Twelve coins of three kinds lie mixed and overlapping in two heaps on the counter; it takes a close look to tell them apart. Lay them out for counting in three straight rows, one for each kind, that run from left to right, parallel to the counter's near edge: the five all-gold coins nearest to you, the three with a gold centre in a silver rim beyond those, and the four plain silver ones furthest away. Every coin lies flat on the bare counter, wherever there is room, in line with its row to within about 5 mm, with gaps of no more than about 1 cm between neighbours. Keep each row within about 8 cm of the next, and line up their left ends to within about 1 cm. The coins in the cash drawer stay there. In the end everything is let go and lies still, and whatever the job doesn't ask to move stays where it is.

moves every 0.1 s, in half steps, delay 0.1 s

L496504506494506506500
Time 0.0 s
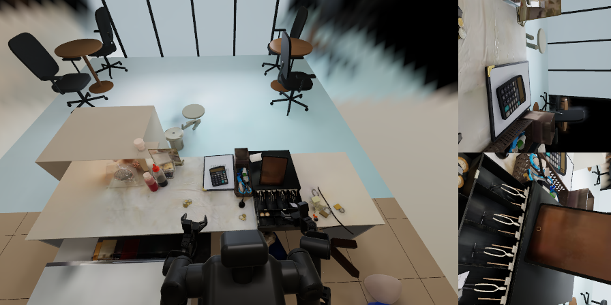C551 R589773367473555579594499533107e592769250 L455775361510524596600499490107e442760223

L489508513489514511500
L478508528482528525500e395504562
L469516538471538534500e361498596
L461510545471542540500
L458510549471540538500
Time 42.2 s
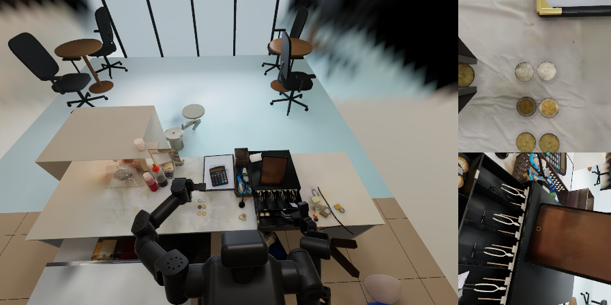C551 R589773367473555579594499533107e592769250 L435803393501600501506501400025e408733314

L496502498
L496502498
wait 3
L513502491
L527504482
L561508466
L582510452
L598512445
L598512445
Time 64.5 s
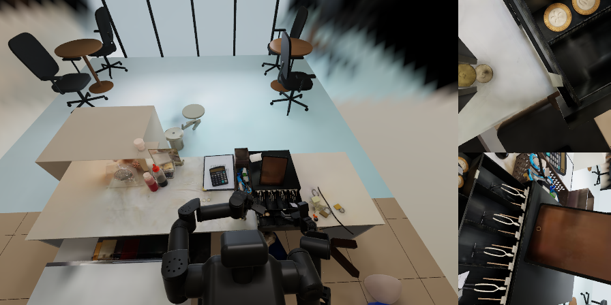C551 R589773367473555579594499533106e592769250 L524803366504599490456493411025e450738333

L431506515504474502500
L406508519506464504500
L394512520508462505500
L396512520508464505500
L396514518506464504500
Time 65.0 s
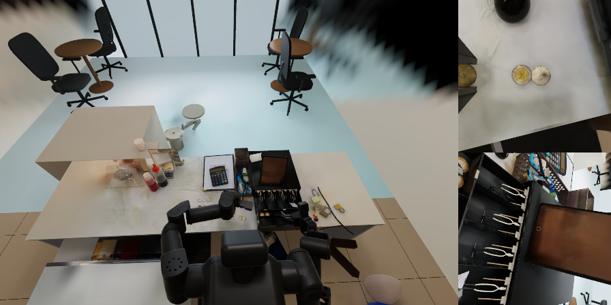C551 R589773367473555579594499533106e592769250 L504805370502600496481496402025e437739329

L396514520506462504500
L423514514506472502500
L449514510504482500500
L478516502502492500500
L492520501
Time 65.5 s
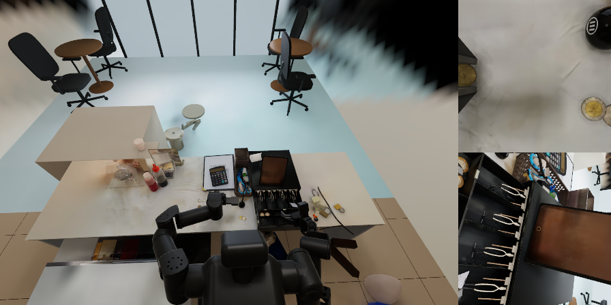C551 R589773367473555579594499533106e592769250 L484808374500600500505500400025e427741324

L500514500500500500514
L502506500500500500507
hold
hold
hold
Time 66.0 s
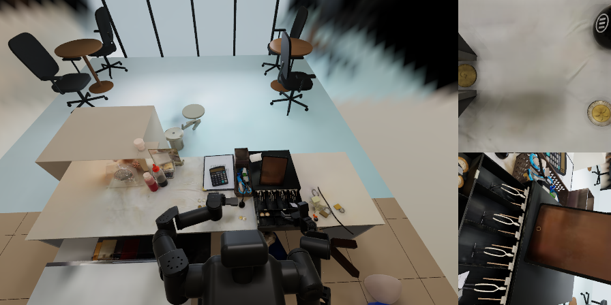C551 R589773367473555579594499533106e592769250 L484811374500600500506500400032e427742323

hold
L500488502
L500478502
L520472497500504500505
L539474491500508500505
L588470480500518500500
L618466475500524500500
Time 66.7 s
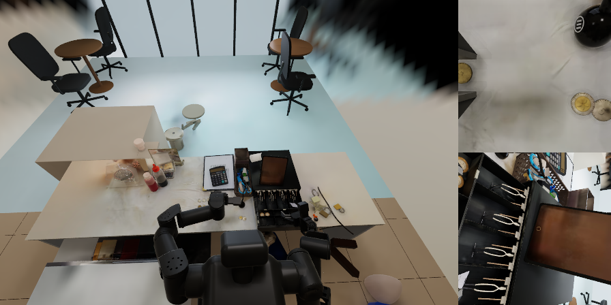C551 R589773367473555579594499533106e592769250 L490806372500600500503500400036e431740326

L634474474502528500500
L628486475502526500500
L594494479500520500500
L561496486500514500500
L525500494498506502500
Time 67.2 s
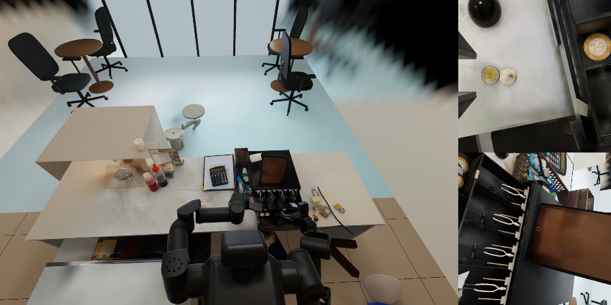C551 R589773367473555579594499533106e592769250 L519801366501600501482501402036e450738333

L508500497
hold
hold
hold
L502522500
L504548502
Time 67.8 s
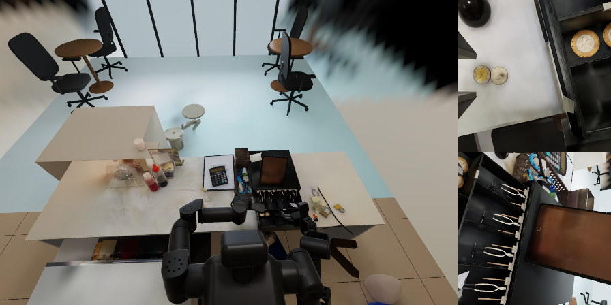C551 R589773367473555579594499533106e592769250 L521802366500600500480500402036e452738333

L502548498
L500532496
L500520498
L500514500
L502510500
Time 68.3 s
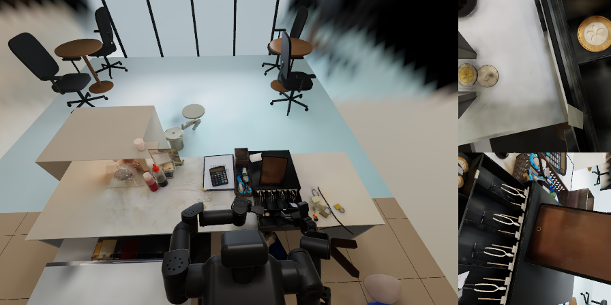C551 R589773367473555579594499533106e592769250 L521810366500600500480500402036e454743331

L502508500
L500506500500500498483
L500504500502500498483
L498502500500500500489
L498502498500500500495
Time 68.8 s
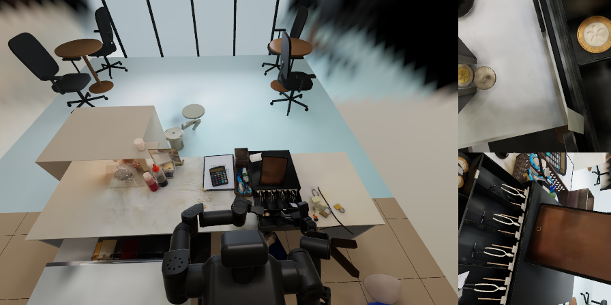C551 R589773367473555579594499533106e592769250 L522811366501600501480501402025e454743330

L498490498500500500495
L498476498500500500495
L498456502500500500505
L498446502
L500464504
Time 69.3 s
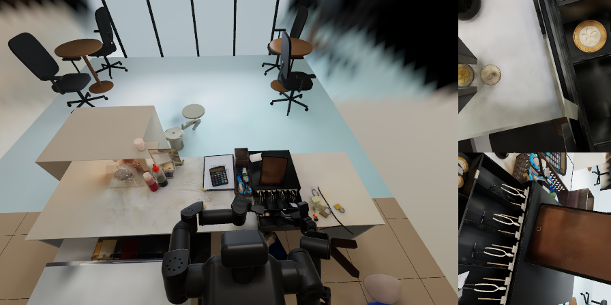C551 R589773367473555579594499533106e592769250 L521806366500600500480500402025e453741332

L500488504
hold
hold
L481500507500496500500
L465502511
L428504525500490500500
